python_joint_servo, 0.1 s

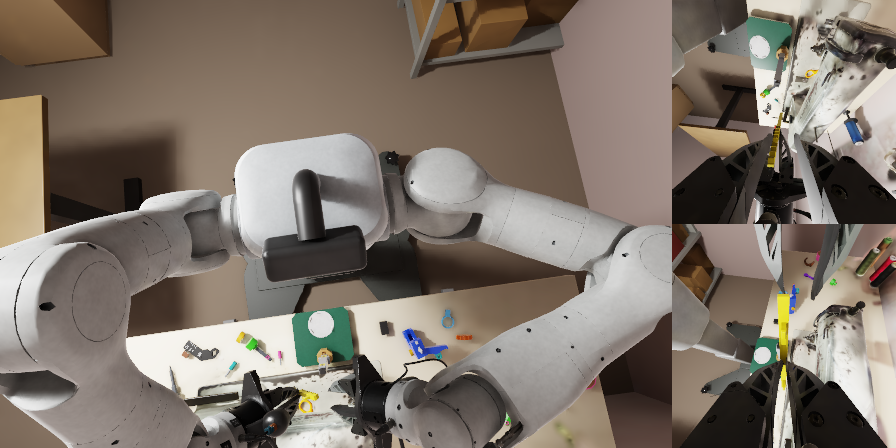R joints -106 85 88 -122 102 -30 49, 301 -80 290, -8 55 -83, 99 15 1, 7. L joints -27 -33 12 -125 89 -50 26, 303 -11 336, 3 -62 -78, 99 12 -6, 32. Camera 113 18 1047, -16 2 -99, 14 99 0
right.servo_j([-1.845, 1.478, 1.543, -2.122, 1.772, -0.515, 0.851])
right.gripper.move(0.007)
left.servo_j([-0.470, -0.581, 0.213, -2.176, 1.551, -0.866, 0.458])
left.gripper.move(0.032)

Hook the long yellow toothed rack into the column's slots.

right.servo_j([-1.885, 1.484, 1.605, -2.078, 1.878, -0.438, 0.911])
right.gripper.move(0.000)
left.servo_j([-0.467, -0.581, 0.209, -2.175, 1.550, -0.867, 0.459])
